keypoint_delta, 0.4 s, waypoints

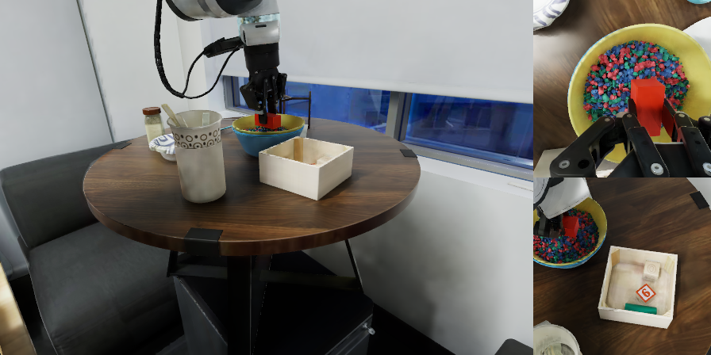R -2 167 721, 7 99 12, 65 -14 74, 31. Camera 256, -1 41 91, 100 3 0

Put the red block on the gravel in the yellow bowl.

R498513508526496518486504471
